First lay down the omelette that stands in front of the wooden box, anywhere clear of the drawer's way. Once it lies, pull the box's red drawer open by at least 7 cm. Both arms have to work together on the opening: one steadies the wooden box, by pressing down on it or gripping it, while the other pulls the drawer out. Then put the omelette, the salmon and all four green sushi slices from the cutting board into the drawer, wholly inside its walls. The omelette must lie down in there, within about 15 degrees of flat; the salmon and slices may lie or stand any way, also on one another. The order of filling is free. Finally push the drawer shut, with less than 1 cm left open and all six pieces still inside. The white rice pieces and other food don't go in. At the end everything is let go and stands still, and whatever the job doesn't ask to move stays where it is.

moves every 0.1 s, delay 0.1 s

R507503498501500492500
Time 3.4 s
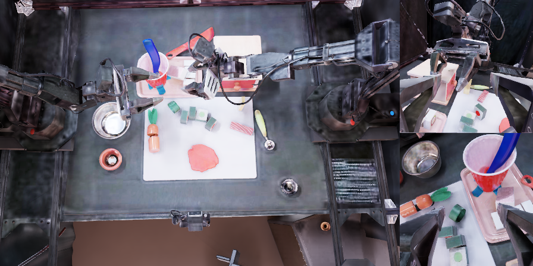C576 R486734349421560511528519594064 L472715335598500518482513597064

R515505496502500485500
R518503494501498481500
R516497492501496481500
R512493493499497485500
R508492493498497489500
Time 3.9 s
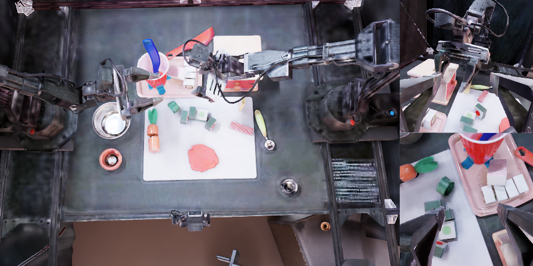C576 R495740348442581511529507596064 L472715335598500518482513597064

R506492495498497491495
R505493495498497491495
R505494496497497491500
R506497497496496491500
R506497497496496491500
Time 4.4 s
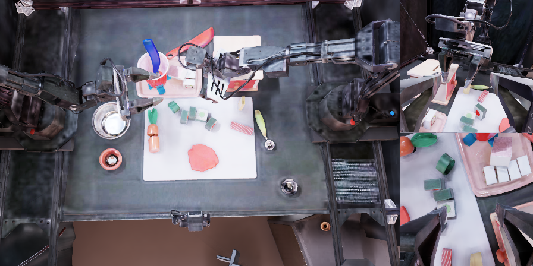C576 R500740345456590505523506597059 L472715335598500518482513597064

R506497499496497491500
R509498498497497487500
R514499497498496483500
R516498496498495481495
R518497496498495480495
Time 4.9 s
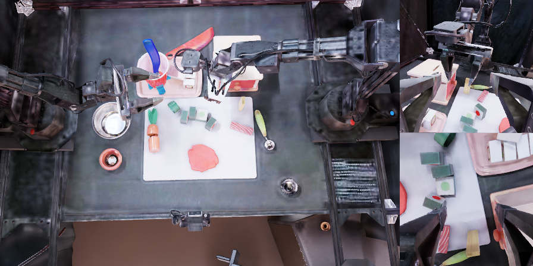C576 R506742343479598499518505598057 L472715335598500518482513597064

R517496495498495480495
R517496495499494480500
R516499493499494479500
R516502493499494479500
R515505494499494479500
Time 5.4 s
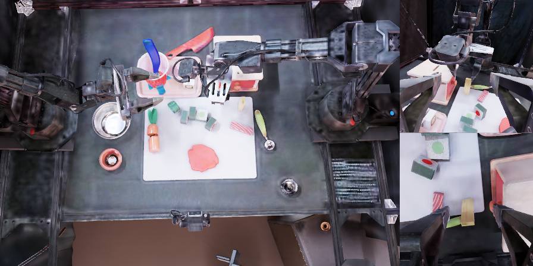C576 R516744342513599497511501599053 L472715335598500518482513597064

R514505495499494481500
R508502496499496488500
R506500497499496490495
R506500497499496490495
R506501497500497490500
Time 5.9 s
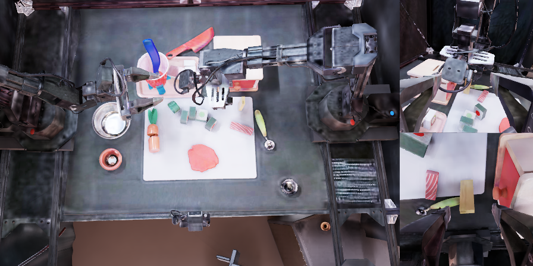C576 R522747340536593497505501600048 L472715335598500518482513597064

R505500497500497492500
R504500497500497493500
R504500497500497492500
R504499498500497492500
R502498498500498495500
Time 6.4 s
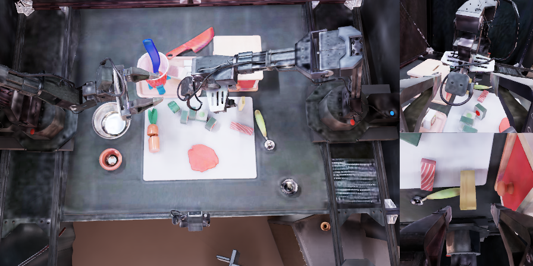C576 R525750339550586498501501600048 L472715335598500518482513597064

R500496498
R498495499
R497495499
R497495499
R497495499
R498496499
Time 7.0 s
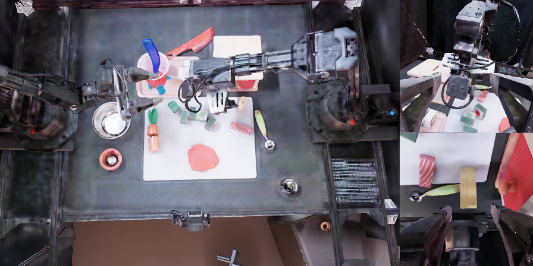C576 R525749339551586499501501600048 L472715335598500518482513597064

R499497500
R499498500
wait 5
R504506501500505499500
R508512502500510497500
R512517501500508497500
R515520501499504497500
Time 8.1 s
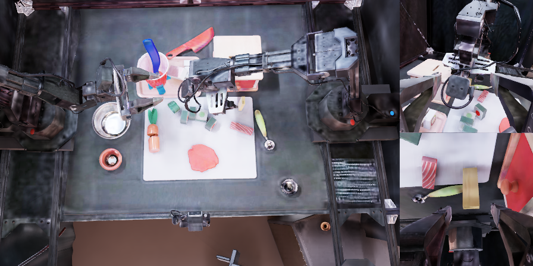C576 R526751339551586497506500600048 L472715335598500518482513597064

R517524499
R518526498
R514521499500501499490
R510515500500501500490
R507509501500501500483
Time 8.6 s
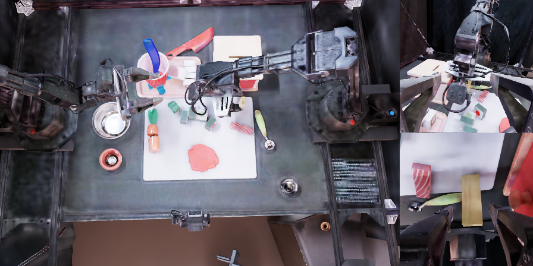C576 R531759338551586496507501600036 L472715335598500518482513597064

R505505501500501499488
R503502500500501499480
R502501501500501500485
R502500499500501500487
R501499498500500500487
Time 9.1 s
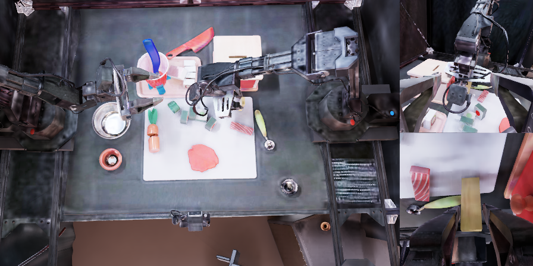C576 R531760338551586496507501600027 L472715335598500518482513597064

R502491495502502503487
R501483490504504506490
R502482486507507510490
R503485485509508511490
R502488484509509513490
R502490484509509513490
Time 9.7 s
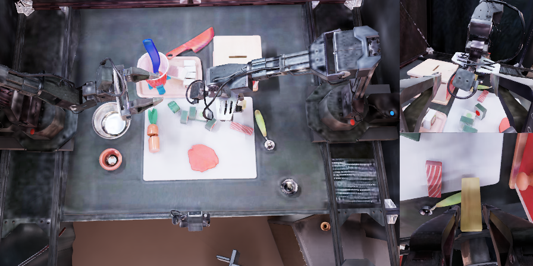C576 R530752333536593501518492598027 L472715335598500518482513597064

R501491485510509514490
R501492485510509514490
R500492485510508514490
R500492487510508514490
R500492486510508514490
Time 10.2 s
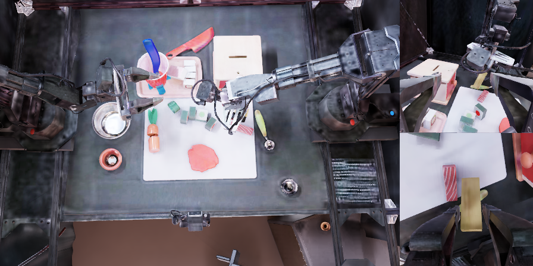C576 R528746325512599512537484592027 L472715335598500518482513597064

R501492485510508514490
R499495491509507512490
R497497498508506511490
R498500503505504506490
R500503503503501502490
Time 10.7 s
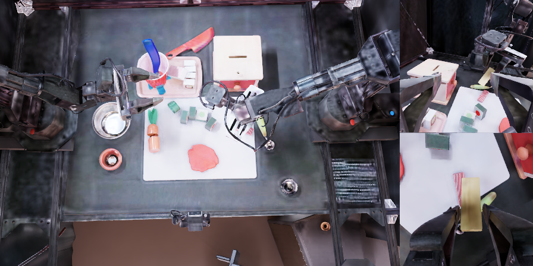C576 R527742322496598521548483586027 L472715335598500518482513597064

R502505502
R502506502
R503506501
R503506501
R502505501
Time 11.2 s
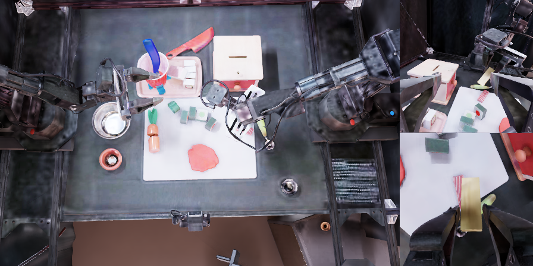C576 R527742322496597522548482586027 L472715335598500518482513597064

R501503501
R501502501
R500502500
R500502500
R500502500
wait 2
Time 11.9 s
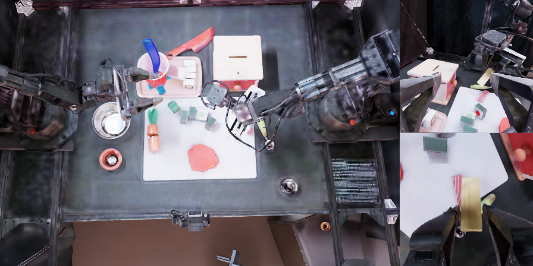C576 R527743322496597523550482585027 L472715335598500518482513597064

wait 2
R502509491503504504490
R505516481507508508490
R503520475509507512490
R499519476510506514490
R498519479510507515490
R498519481511507514490
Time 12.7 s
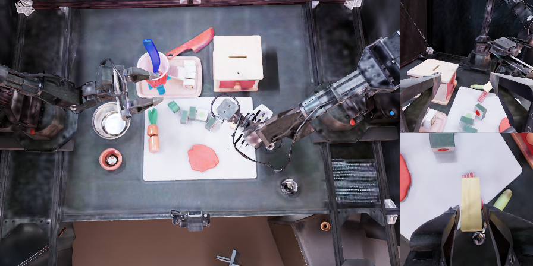C576 R528750313483592536564483575027 L472715335598500518482513597064

R497518480511506514490
R497517480511506515490
R495516478510506515490
R494515477510506515490
R494513480509506514490 L512500510500499505491
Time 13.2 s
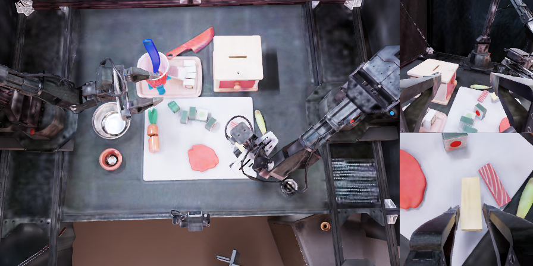C576 R528759304468580551577490563027 L472715335598500518482513597064

R494511481508506513490 L523501519499497511491
R495508484507505510490 L527498524499496512495
R495508487507504509490 L530496524499497512491
R495509488506504509490 L532496525500498513491
R496507490505504507490 L529496523500498511495
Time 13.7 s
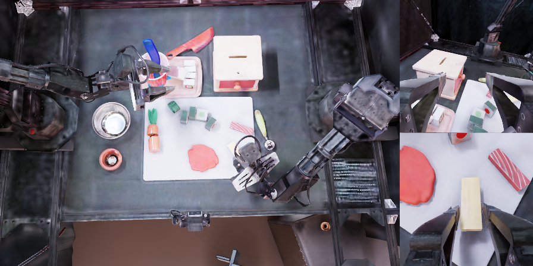C576 R527765297461568562583497555027 L482718345596519522476512596047

R497506494504502505505 L530495525500498511490
R497505497504502504500 L532493525500499512491
R497504498503501503500 L530493524500499511495
R498503498502501501514 L530494525500499511490
R498501499501500501512 L532494525500499511491
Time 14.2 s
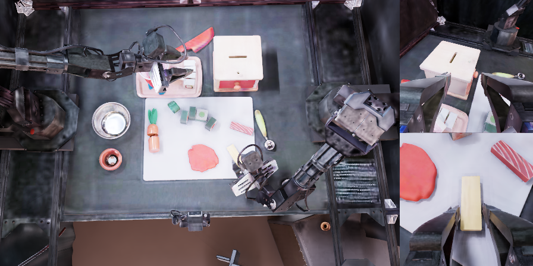C576 R526769296460563567585498553034 L495720357588541523471509595032

R499499500500500501507 L529494523500500510495
R498496500 L529497524500500510491
R498494501 L530500525499500511491
R497494502 L527499523499499509495
R496483508500501500500 L526502523499499510490
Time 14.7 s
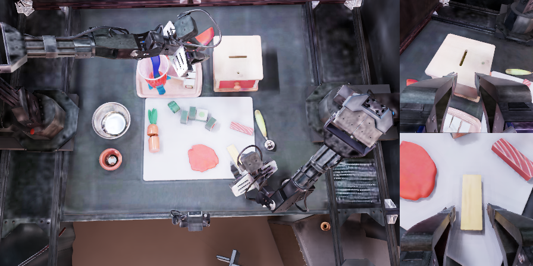C576 R526769296460563567585498553038 L505724366579557523469506595021

R496472514500502500500 L529504523499499511491
R495469517 L526504521499499509495
R498473527498506500500 L525503522500499509494
R500476535497510499500 L527505522499499509494
R501480535497510499500 L524502520500499508500
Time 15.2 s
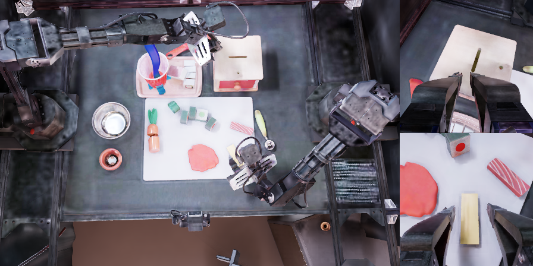C576 R525761303464564567588499548038 L515733375566572521467502594005

R502485537497511499500 L519500516500499505500
R505488540496512499500 L516499513500499503500
R506489544495513499500 L515500512500499503500
R504491533497509499500 L511494509
R504492532496509499505 L509493506501499499495
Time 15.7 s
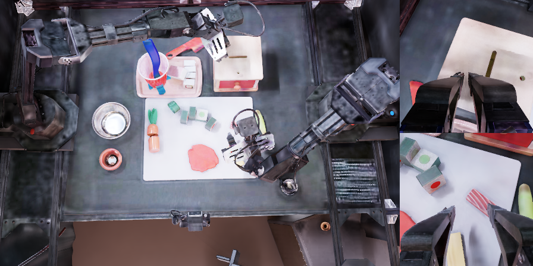C576 R525757319477569569595499532038 L520741381557579521466500594005

R505492535495510499505 L507493505501499498495
R506491543495513499500 L506496504
R505493531497509499500 L506490503501500497500
R505493528497508500500 L505490504501499496500
R504492527496508500500 L504492502501500497500
